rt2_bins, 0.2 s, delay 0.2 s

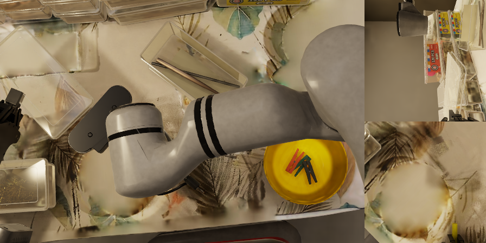R 213 41 19, -1 -1 -100, 69 -72 0, 8. L 331 247 140, 88 -48 -3, -3 1 -100, 2. Camera 146 -45 856, 16 8 -98, -11 -99 -10

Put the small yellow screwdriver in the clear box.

0 136 126 149 128 128 123 255 128 128 128 128 128 128 255
